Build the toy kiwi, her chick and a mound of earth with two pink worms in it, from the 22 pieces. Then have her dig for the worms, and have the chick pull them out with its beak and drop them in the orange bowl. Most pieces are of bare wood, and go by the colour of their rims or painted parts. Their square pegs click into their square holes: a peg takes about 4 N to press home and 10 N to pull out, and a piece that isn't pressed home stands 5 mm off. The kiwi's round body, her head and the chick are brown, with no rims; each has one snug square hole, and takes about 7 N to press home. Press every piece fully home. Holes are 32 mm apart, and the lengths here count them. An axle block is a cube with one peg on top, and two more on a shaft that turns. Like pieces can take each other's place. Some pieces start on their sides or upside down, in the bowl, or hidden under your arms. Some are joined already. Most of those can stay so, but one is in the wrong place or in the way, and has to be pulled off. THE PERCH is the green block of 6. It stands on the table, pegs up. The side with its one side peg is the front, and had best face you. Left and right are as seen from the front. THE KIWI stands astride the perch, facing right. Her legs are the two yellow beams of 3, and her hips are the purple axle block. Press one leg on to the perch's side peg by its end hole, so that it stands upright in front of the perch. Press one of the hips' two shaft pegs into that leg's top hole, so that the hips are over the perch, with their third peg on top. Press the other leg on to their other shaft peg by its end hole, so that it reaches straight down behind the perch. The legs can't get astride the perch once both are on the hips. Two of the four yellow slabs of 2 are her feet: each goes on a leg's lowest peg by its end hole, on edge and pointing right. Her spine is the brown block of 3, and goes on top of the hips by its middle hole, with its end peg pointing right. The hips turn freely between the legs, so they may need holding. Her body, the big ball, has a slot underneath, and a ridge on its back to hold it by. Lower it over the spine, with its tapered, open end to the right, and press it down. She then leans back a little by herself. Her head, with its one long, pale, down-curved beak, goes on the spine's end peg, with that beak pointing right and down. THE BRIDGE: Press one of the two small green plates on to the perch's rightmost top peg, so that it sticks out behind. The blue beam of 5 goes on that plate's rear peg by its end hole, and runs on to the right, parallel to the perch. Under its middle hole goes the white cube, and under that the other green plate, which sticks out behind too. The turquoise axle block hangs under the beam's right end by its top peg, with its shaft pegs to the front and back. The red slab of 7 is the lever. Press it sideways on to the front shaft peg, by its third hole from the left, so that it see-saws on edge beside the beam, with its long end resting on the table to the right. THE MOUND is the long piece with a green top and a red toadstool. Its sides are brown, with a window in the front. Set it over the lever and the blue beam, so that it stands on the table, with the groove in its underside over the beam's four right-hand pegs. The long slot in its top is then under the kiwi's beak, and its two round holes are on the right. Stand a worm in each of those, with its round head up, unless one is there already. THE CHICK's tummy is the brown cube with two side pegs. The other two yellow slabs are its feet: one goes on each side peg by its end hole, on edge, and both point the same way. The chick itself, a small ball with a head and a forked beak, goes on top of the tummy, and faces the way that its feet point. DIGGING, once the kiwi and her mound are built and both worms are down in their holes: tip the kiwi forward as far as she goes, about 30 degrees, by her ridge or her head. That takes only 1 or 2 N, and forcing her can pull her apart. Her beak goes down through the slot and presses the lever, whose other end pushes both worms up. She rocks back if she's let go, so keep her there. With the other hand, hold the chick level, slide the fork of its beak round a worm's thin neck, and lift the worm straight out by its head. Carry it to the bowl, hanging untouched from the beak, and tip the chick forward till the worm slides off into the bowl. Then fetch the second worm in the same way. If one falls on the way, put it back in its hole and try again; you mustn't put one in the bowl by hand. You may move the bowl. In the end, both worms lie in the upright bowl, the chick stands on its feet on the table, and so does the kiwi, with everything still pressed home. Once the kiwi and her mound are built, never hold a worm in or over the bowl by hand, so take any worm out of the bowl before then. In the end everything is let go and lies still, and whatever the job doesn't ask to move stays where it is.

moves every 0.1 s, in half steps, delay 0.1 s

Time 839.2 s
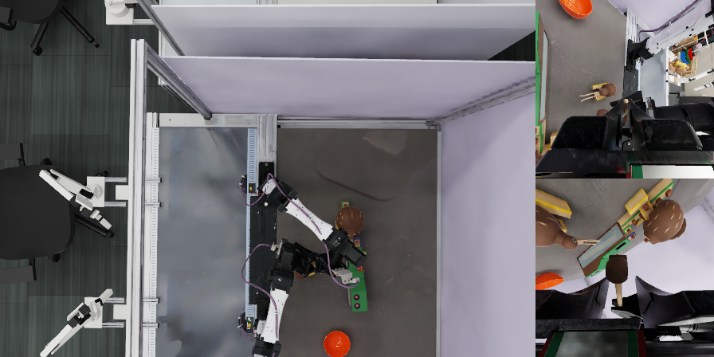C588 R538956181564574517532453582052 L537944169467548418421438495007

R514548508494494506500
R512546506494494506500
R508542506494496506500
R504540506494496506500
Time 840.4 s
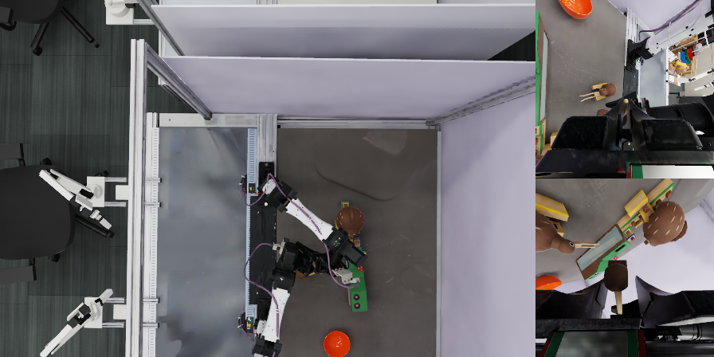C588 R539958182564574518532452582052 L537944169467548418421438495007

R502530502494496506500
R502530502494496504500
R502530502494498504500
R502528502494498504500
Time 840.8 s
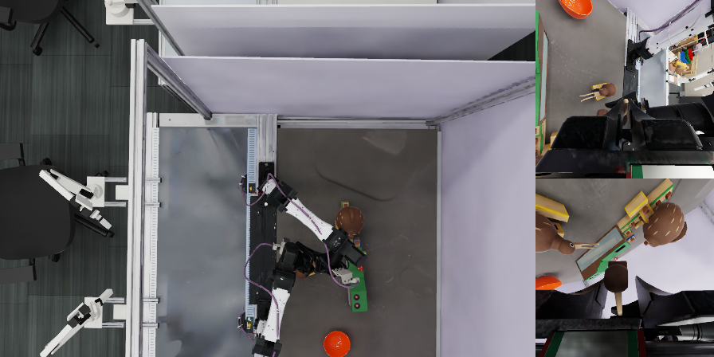C588 R539958182564575519532453582052 L537944169467548418421438495007

R502526502494498504500
R502526502494498504500
R502526502494498504500
R502526502494498504500
R502524502494498504500
R502518500
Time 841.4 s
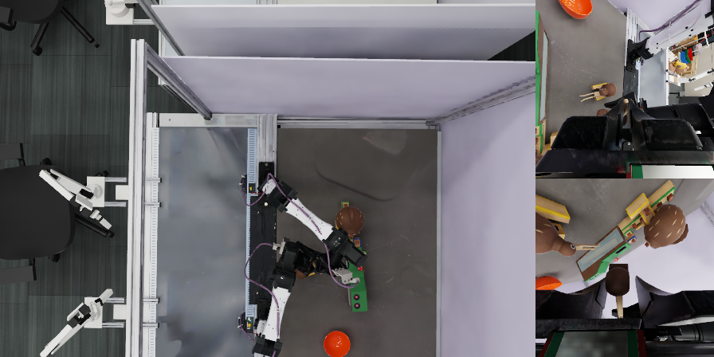C588 R539960182563576518532454583052 L537944169467548418421438495007

R500508500
hold
R500502500500498500460
R500502500500498500460
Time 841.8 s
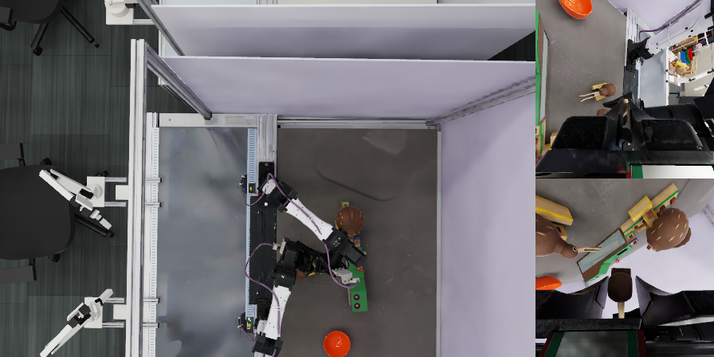C588 R539961182562576517532456584047 L537944169467548418421438495007

R500502500500500500460
R500500500502500500472
R500500500502500500472
R500500500500500500472
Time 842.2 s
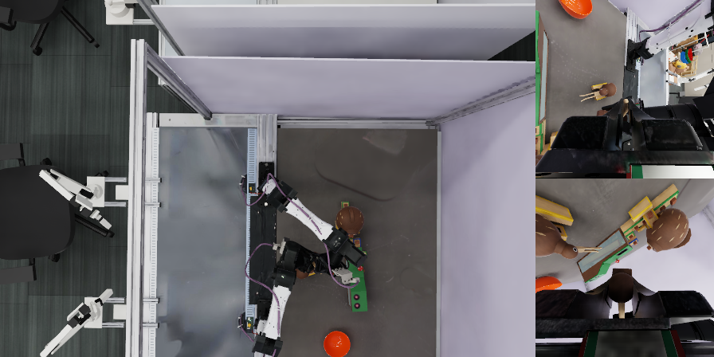C588 R539962182562576517532456584029 L537944169467548418422438495007

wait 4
L502500502500500500537
L504500502500500500537
L504500502500500500532
hold
hold
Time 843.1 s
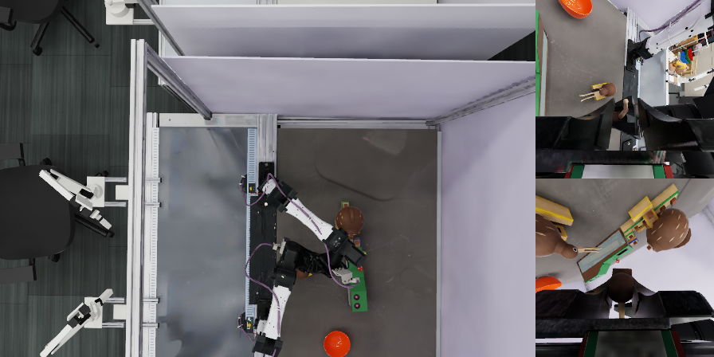C588 R539962182562576517532456584029 L537944169467548418422438495043

hold
hold
hold
R502488502502500502490
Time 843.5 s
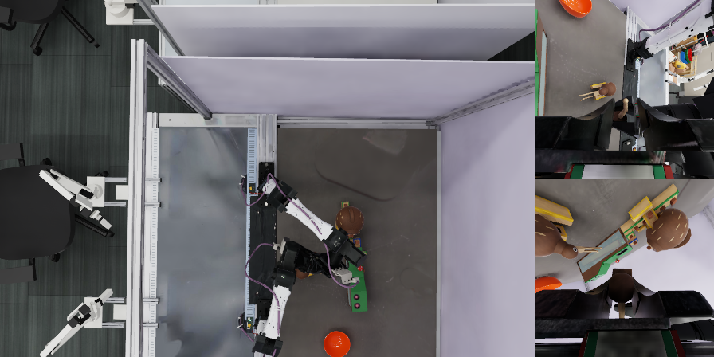C588 R539962182562576517532456584029 L536945169467548419422438495043

R502476504504502504490
R502476504
R502476504
R502480504
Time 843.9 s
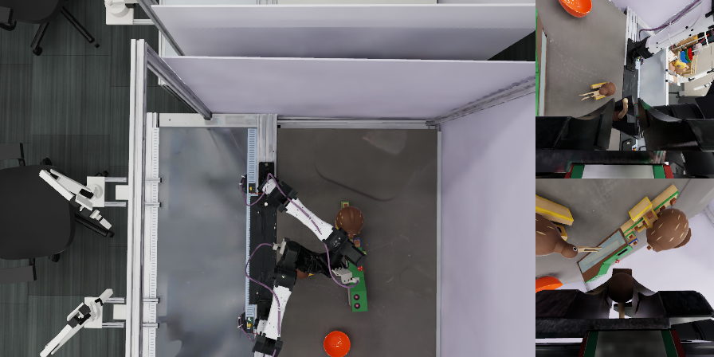C588 R540961182561577517532456584029 L536945169467548419422438495043

R500484502
R502484502
R502482502
R502482502
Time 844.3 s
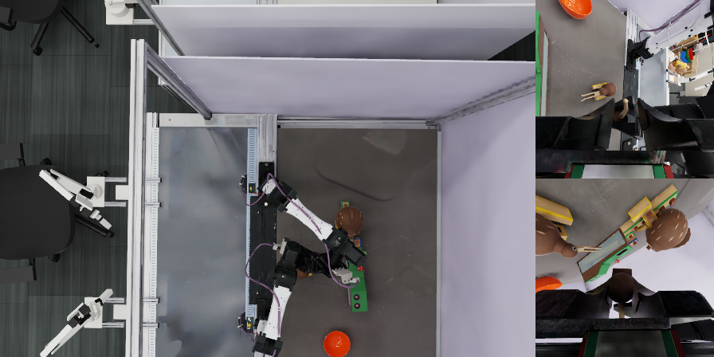C588 R540961182561577517532456584029 L537944169467548418421439496043

R502482502
R502488502
R500496500500500500490
R500500500
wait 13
L504494508
L508490514
L515480528
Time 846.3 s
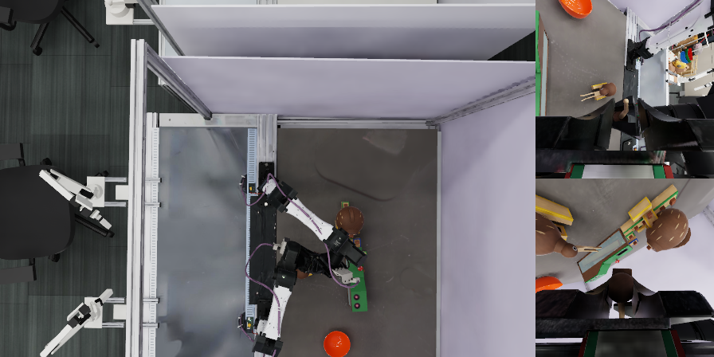C588 R540961182561577517533456584029 L537944169467548418421438495043

L519474540
L519472550
L515472554
L505480548504504506500
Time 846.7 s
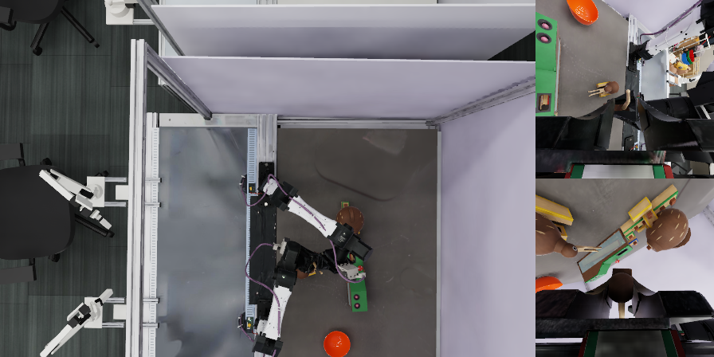C588 R540961182561577517533456584029 L543939174470547417420440495043

L495486538504506506500
L486496524504506508500
L484502514504506506500
L486506508504504506500
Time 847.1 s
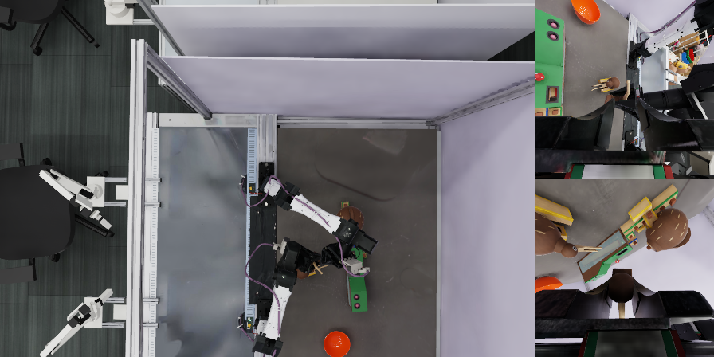C588 R540961182561577517533456584029 L544935179469547418420440495043

L490506506502502504500
L492504504
L494504502
L494504502
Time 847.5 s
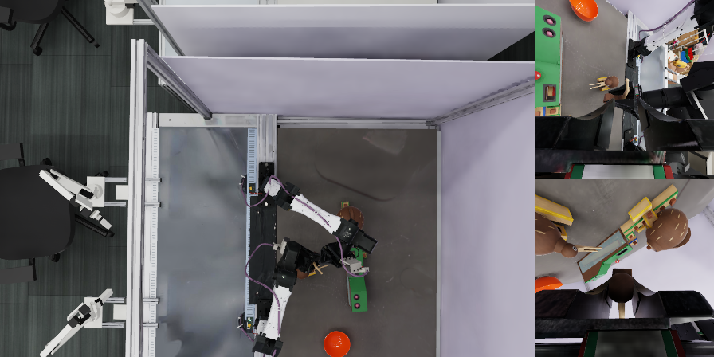C588 R540961182561577517533456584029 L544936180468548418421439496043

L494504502
L494504502
L494504502
L494504502
L494504502
L494504502
L494504502
L494504502
L496500502
L496498502
L498496502
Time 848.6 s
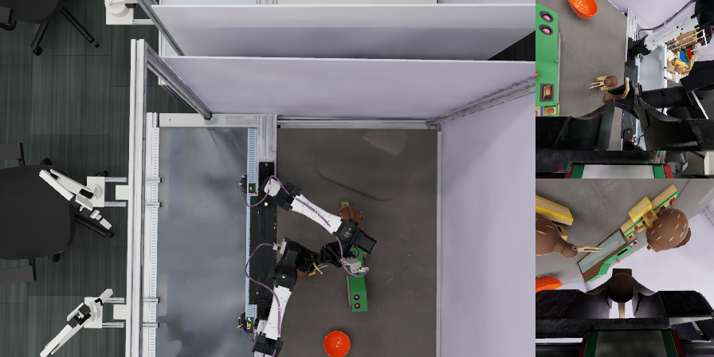C588 R540961182561577517533456584029 L543937180467548418421438495043

hold
hold
L498496500
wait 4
L508498508500500496487
L516500516498500492487
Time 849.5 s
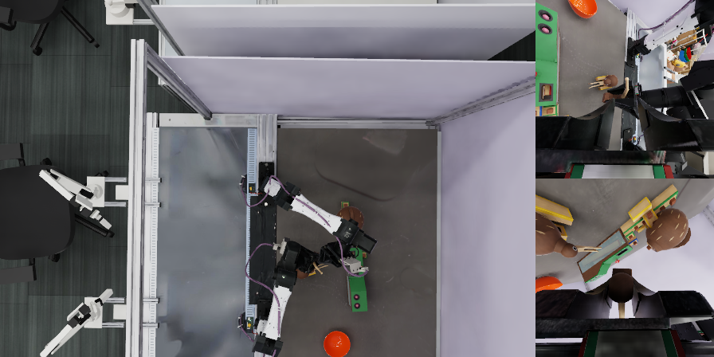C588 R540961182561577517533456584029 L543937180467548419422438495040

R500498500 L537506535498498484490
R500494500 L553510551496496476500
R502482502 L563512563495496470500
R504470504502502502490 L565516569497498466500
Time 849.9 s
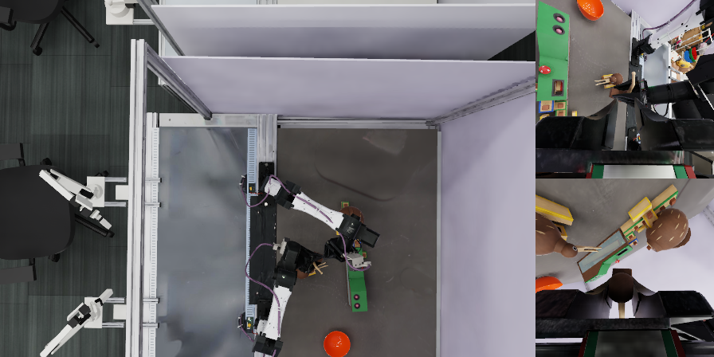C588 R540961182561577517533456584029 L548937185472548417418443495030

R504460506 L555516565499500468500
R506442508506504504490 L553520567501502468500
R506434504506506506490 L551524571503502466500
R506436500504506508490 L551526569503502468500
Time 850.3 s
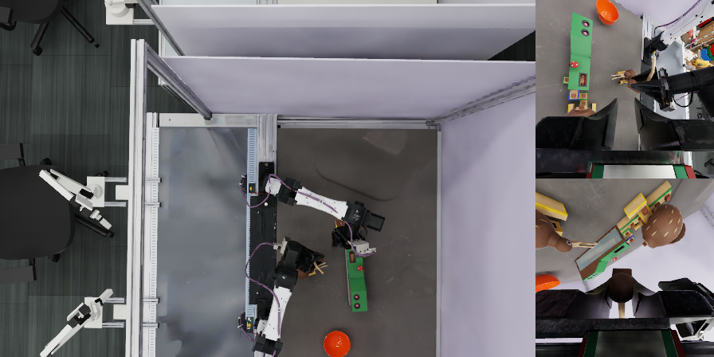C588 R540956183561577518533455583029 L557939196481549415411455494030

R506444496506510510490 L551536573505502468500
R506456492508510514490 L547544577507502468500
R506464492508512516490 L541552575509502472500
R508476496512514518490 L538558579511502472500
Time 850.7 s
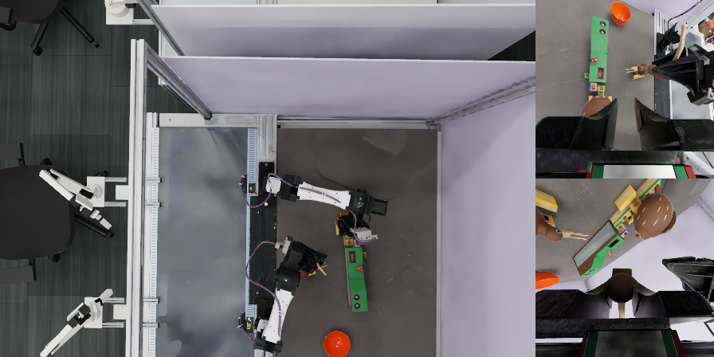C588 R542946184559578519537452580029 L565943208490550414405470493030

R508486500516516518490 L534558579511504470500
R510498502518516520490 L534560581511504468500
R512506506522518522490 L532558585511504466500
R516508512528522523490 L530556585513504462500
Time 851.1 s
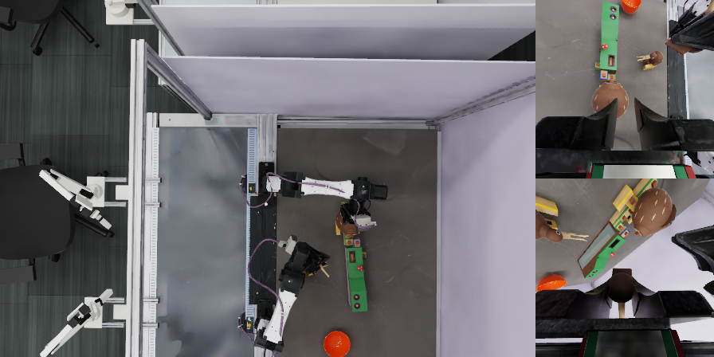C588 R544945184555581520545451575029 L569950218495551414403478492030

R514506514528520521490 L521546574513504466500
R518506522534522523490 L515536564513506468500
R523504528538524523490 L513526556513506470500
R529500535544526525490 L507516542512506476500
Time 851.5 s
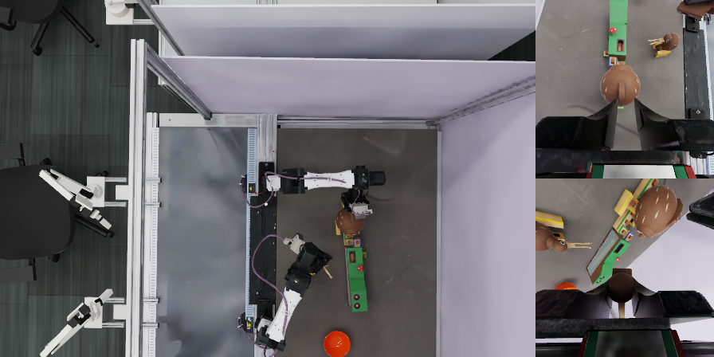C588 R547949184548585522557450565029 L572958228502553415401490492030

R533500537549528527490 L503512532512504482500
R533498539549528527490 L500504518510504488500
R533496541551528527490 L498500512510502492500
R533492543551526527490 L498498512510500494500
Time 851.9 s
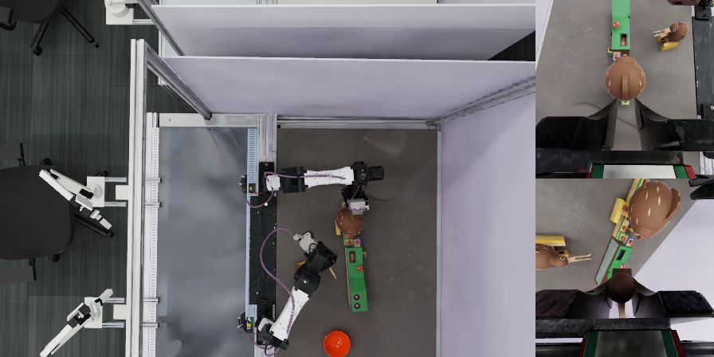C588 R552951186542586529572449548029 L573959231504553415400497494030

R535490545553526527490 L496498512510500496500
R537484543553526527490 L496500512510500496500
R539482545553526527490 L494500510508500498500
R541478545553524527490 L494500512508500498500
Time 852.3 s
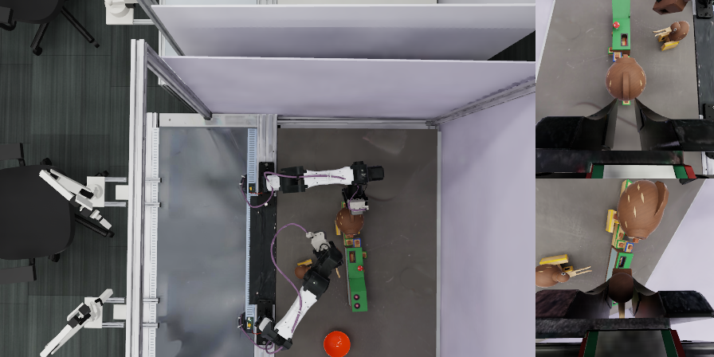C588 R557953188535585538583453528029 L574959231505553415400499494030

R541476545553524527490 L494500510508500498500
R543474541553522527490 L494500510508500498500
R543470541553522527490 L496500510508500498500
R543476539551520527490 L496500510508498498500
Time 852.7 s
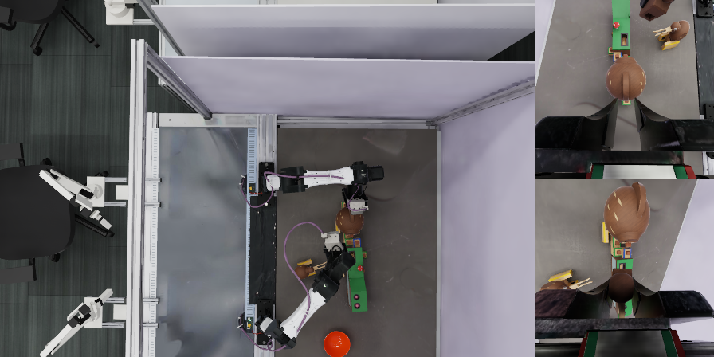C588 R564954190530582549592461508029 L574959231505553415400499494030

R543482539547518529490 L496500510508498500500
R537510537537516531490 L494500510508498500500
R531526535527512531490 L494500510508498500500
R521524532520508526490 L494500510508498500500
